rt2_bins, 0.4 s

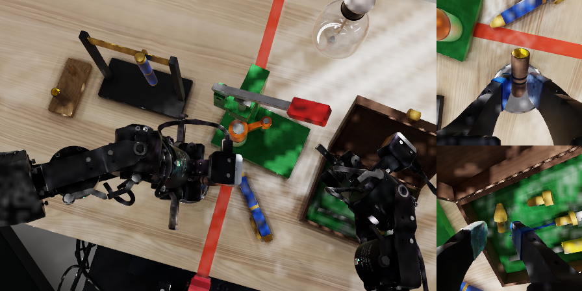R 305 -191 40, 26 5 -96, -48 -86 -18, 23. L 235 34 74, 8 -36 -93, -98 -20 0, 15. Camera 135 -21 818, 21 6 -98, 27 -96 0

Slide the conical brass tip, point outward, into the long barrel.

0 129 129 119 128 128 130 191 128 128 128 128 128 128 255
